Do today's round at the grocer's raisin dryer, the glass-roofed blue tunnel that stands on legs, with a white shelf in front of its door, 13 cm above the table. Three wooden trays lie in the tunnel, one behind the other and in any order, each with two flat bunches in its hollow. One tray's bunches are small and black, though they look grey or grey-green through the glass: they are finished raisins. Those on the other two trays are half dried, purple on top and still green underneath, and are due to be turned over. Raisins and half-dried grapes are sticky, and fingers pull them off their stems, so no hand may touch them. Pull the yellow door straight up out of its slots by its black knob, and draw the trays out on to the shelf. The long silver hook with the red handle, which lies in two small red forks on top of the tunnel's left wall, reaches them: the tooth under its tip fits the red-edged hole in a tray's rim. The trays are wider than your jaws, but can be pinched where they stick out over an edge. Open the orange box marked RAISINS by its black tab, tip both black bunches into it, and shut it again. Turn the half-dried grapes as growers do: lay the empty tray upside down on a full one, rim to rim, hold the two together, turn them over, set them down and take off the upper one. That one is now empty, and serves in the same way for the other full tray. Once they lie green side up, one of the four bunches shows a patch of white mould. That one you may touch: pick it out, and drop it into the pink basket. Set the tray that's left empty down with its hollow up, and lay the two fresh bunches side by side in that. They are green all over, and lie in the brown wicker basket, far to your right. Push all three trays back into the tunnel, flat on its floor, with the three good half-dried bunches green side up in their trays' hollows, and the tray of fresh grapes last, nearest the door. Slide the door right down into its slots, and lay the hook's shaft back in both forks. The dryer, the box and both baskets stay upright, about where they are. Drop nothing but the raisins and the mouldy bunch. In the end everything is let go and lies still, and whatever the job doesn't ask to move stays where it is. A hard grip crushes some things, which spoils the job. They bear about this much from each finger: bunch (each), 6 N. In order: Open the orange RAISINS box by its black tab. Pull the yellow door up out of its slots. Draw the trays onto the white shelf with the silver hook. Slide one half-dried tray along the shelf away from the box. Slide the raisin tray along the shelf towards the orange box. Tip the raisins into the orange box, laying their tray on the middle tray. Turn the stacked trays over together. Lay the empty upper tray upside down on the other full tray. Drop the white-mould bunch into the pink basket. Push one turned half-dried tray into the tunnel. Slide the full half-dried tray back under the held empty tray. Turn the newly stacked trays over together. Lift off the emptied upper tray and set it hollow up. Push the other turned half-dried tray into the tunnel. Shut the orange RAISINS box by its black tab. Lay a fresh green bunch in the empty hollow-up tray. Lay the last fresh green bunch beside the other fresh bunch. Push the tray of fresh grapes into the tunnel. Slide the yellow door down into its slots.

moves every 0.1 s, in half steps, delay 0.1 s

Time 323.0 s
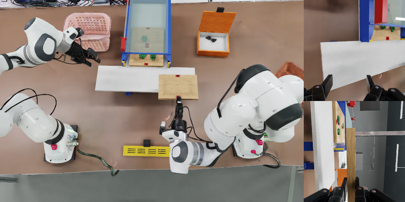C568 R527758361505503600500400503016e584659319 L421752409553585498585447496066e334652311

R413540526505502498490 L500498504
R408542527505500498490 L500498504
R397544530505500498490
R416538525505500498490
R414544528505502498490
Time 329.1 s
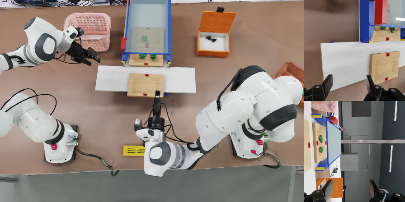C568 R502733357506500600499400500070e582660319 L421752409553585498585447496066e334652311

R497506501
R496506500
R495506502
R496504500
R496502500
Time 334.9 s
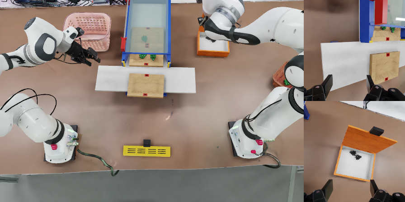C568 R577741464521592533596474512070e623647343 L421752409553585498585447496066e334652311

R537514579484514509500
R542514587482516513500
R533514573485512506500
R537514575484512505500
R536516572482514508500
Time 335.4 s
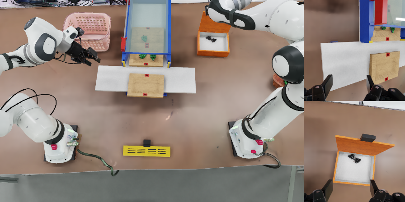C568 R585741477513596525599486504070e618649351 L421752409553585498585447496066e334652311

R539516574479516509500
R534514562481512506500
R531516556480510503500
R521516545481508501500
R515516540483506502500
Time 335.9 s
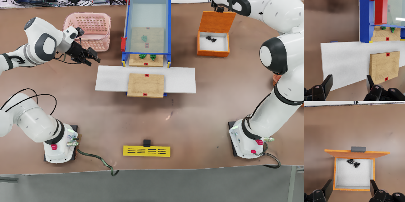C568 R593741488505598517600496496070e613653360 L421752409553585498585447496066e334652311

R513516534484504500500
R510516528484504500500
R506514519487502500500
R503514515487502500500
R502514513487500500500
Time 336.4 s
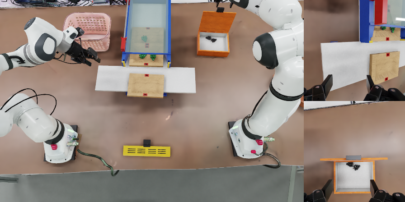C568 R596742494502599513600499491070e610657367 L421752409553585498585447496066e334652311

R502516513487500500500
R504516514487500500500
R501516510488500498500
R497516505488500498500
R493516501489498496500
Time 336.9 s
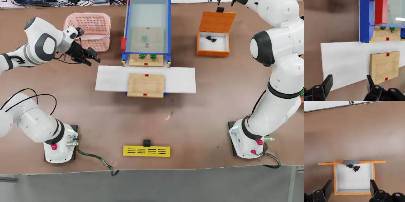C568 R598742497500599511599501489070e609658370 L421752409553585498585447496066e334652311

R490516497490498497500
R489516494490496497500
R490516492490496497500
R491514495490498497500
R494512499495498497500
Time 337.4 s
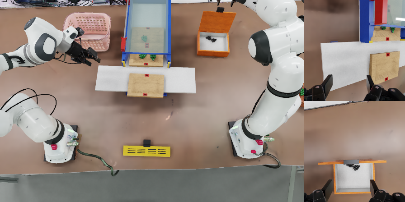C568 R598743497500600508599501490070e609660372 L421752409553585498585447496066e334652311

R499506502
hold
R504498497
R502496496
R500496496
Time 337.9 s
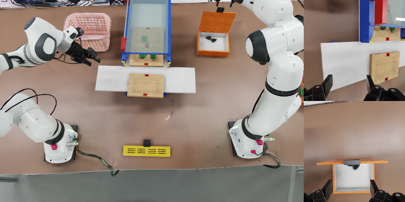C568 R597744497502600507600499490070e607661373 L421752409553585498585447496066e334652311

R498496495
R498498495
R498498495
R498498495
R498498495
R500506500
R501514507
R503532520
R502548533500498500500
R504562543
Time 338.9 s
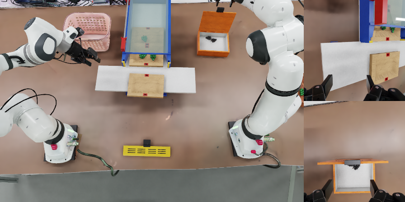C568 R597745497501600506600500491070e608662374 L421752409553585498585447496066e334652311

R504564552
R503558557504498500500
R501542548
R500534541
R501530535
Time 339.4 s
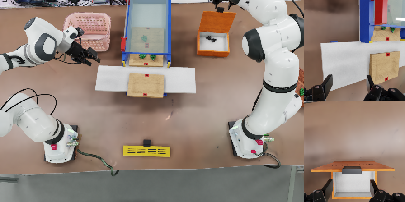C568 R597753501500600505600500492070e606665379 L421752409553585498585447496066e334652311

R499528531
R500530530
R501524528
R502526526
R502526526
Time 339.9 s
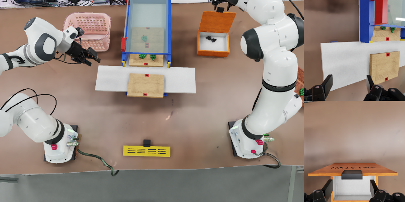C568 R597756502500600505600501492070e606667380 L421752409553585498585447496066e334652311

R502530526
R501526523
R502522522
R502518522
R502514522
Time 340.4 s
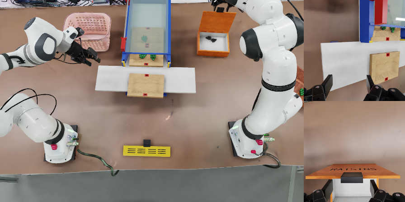C568 R597759502500600505600500492070e605668381 L421752409553585498585447496066e334652311

R503512520505500498460
R503512520505500498460
R502512517503500499460
R500510512503500499460
R501506507501500498460
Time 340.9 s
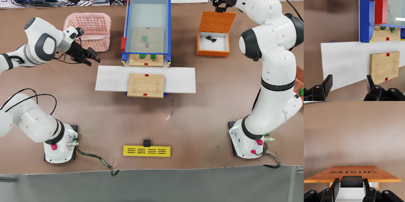C568 R598760504500600507600500492044e605668382 L421752409553585498585447496066e334652311

R498502504500500500460
R498502504500500500460
R498502504500500500460
R498502504
hold
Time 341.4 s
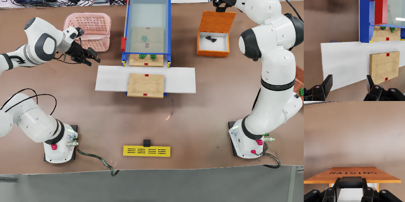C568 R598760505500600507600500492041e605669382 L421752409553585498585447496066e334652311

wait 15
R498500487
R496500477
R494498456496500500490
R493498433493500501490
R491500404493500501490
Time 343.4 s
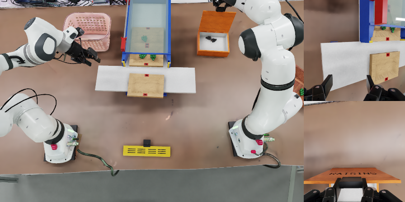C568 R598760505500600507600500492041e605668382 L421752409553585498585447496066e334652311

R489504378
R490506390
R491514383501500498490
R490520381
R492520398
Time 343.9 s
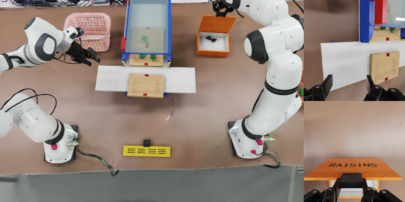C568 R597761494500600505600500492041e607662374 L421752409553585498585447496066e334652311

R490530392503500499490
R490538390505500498490
R493532409
R491544404505502498490
R493552405507502499490
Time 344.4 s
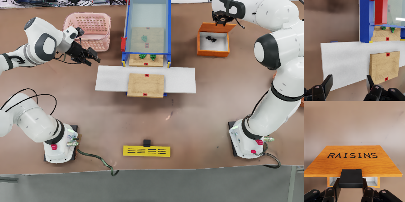C568 R596765480500600507600500493041e611655364 L421752409553585498585447496066e334652311

R494544424507502499490
R494554424507502499490
R495560426510502499490
R495548443510502499490
R496556445510500499490
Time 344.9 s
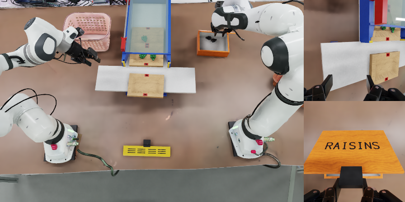C568 R595774468500600508600500493041e614652359 L421752409553585498585447496066e334652311

R496562450512500500490
R498548462512500500490
R498556467513500498490
R497562471513500498490
R500550479510500499490
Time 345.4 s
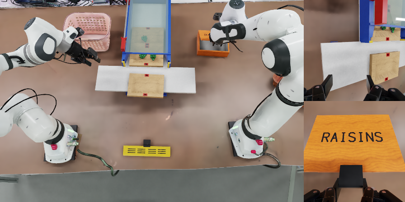C568 R594785460500599510600501493041e613652358 L421752409553585498585447496066e334652311

R500558484510500499490
R500564488510502499490
R501566494510502499490
R500564500510502499490
R502550505509500500490
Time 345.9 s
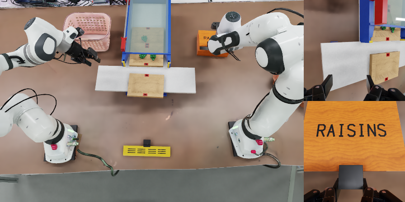C568 R594798455502599513600499493041e609654361 L421752409553585498585447496066e334652311

R501536510508500502490
R502516513508500502490
R501500514508500502490
R503488515508498502490
R503482515508498502490
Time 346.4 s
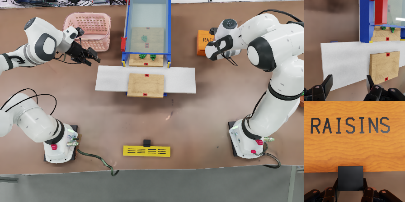C568 R594806454503599514600499492041e605658366 L421752409553585498585447496066e334652311

R503482515507498504517
R503482515507498504517
R503482515507498504517
R503486506504498502511
R501492494
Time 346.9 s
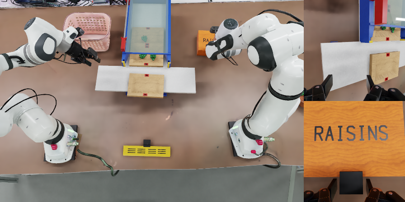C568 R594805457501598518600500492057e606658366 L421752409553585498585447496066e334652311

R500496488
R499498486
R501500485
R501502485
R500502487
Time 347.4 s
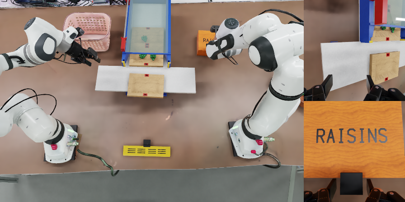C568 R594804458501598519600501493058e606657366 L421752409553585498585447496066e334652311

R500500491
R500500496
R499492490
R499486486
R497470471
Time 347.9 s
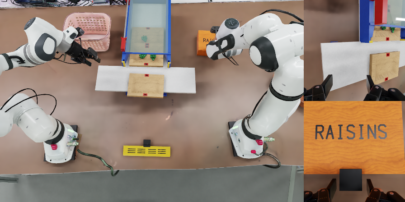C568 R594803456501599517600501493058e607656365 L421752409553585498585447496066e334652311

R498456458
R498446449
R498440444
R499448452500504500460
R500458462502506501460
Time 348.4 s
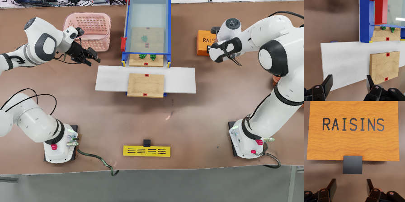C568 R593797449501599517600500495057e612652357 L421752409553585498585447496066e334652311

R502474476502506501460
R504486489503504499460
R504496497501504498464
R504500502502504496474
R503500506502504496484
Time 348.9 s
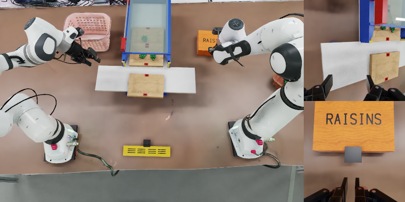C568 R593792444500599516600501494012e618649351 L421752409553585498585447496066e334652311

R502500508502504496493
R502500508
R502500508
R501500507
R501500507
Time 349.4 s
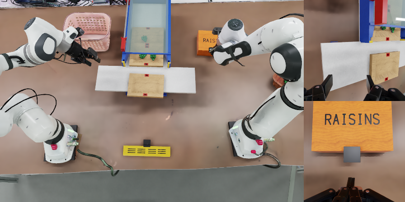C568 R593792444501599517600500493000e618649351 L421752409553585498585447496066e334652311

R499500506
R499500506
R500500504
R501502503
hold
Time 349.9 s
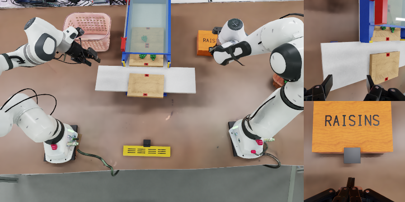C568 R593792445501598517600500493000e618649351 L421752409553585498585447496066e334652311

hold
hold
hold
hold
hold
R504500502500502500500e502500501
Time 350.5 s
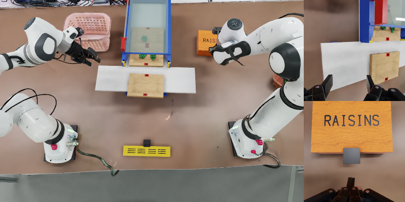C568 R593792445502598517600500492000e618649352 L421752409553585498585447496066e334652311

R518500505499506502500e504500500
R539500508499514502500e510500503
R567502511497522501500e515500506
R591502513496530503500e521500507
R611504513496536503500e526500507
R629504509495544504500e530500507
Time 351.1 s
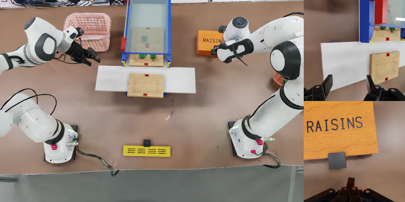C568 R603793447503599516598499481000e619650353 L421752409553585498585447496066e334652311

R644504503495550504500e535500508
R655504496494554506500e538500505
R664504487494558506500e540500501
R668504476495562509500e543500501
R670504465495564509500e543500496
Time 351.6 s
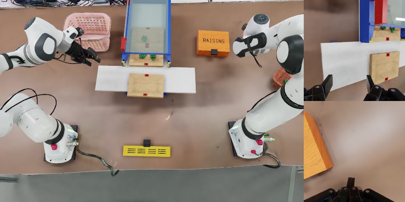C568 R633794447507599511587499451000e626650354 L421752409553585498585447496066e334652311

R669504453494566511500e544500494
R663504443496566511500e544500490
R659504434497568510500e543500487
R649504427497566510500e541500484
R638504418499564511500e537500482
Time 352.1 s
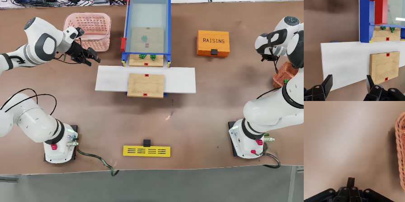C568 R668795437507600504560499420000e634650353 L421752409553585498585447496066e334652311

R626502416499562511500e534500480
R611502417499558511500e530498478
R597500418500554509500e528498479
R581500426500548509500e523498478
R566500433502544508500e518498480
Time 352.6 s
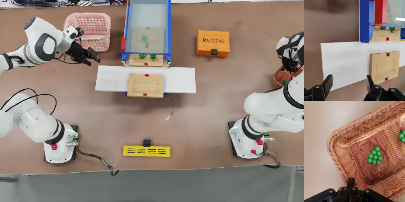C568 R693796420504600500527499404000e641650350 L421752409553585498585447496066e334652311

R549500444502536508500e514498483
R532498458503528506500e510498485
R516498475502520505500e504498489
R503498490503514504500e502498492
R494496499503508504500
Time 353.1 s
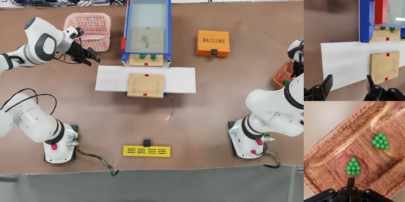C568 R704796410502600499509499400000e644650348 L421752409553585498585447496066e334652311

R491496504503504504500
R491496504
R492496502
R493498501
R495498502
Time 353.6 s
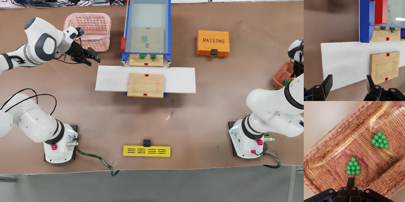C568 R703796410501600499507499400000e644650348 L421752409553585498585447496066e334652311

R496498500
R498496499
R498496499
hold
hold
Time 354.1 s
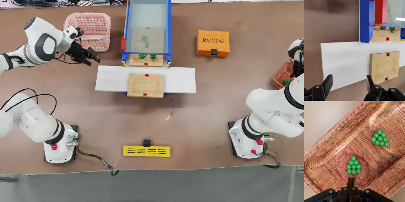C568 R703796410500600500505500400000e644650347 L421752409553585498585447496066e334652311

hold
hold
hold
hold
hold
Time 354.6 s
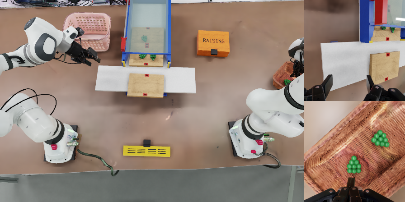C568 R703796410500600500506500400000e644650347 L421752409553585498585447496066e334652311

hold
R499502497500500500540
R499502497500500500540
R499502497500500500540
R499502497500500500538
R499502497500500500529
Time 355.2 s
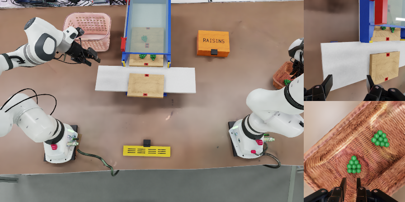C568 R703796410500600500506500400026e644650347 L421752409553585498585447496066e334652311

R499502497500500500521
R500500500500500500512
hold
hold
hold
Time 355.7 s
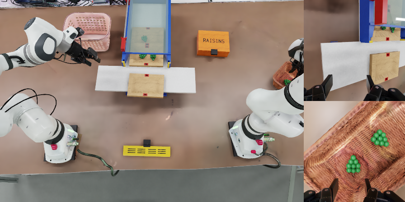C568 R703796410500600500507500400051e644650347 L421752409553585498585447496066e334652311

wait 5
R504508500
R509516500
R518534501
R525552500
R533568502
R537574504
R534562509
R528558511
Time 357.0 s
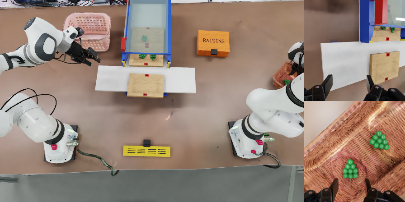C568 R705802408499600500506500400051e648651350 L421752409553585498585447496066e334652311

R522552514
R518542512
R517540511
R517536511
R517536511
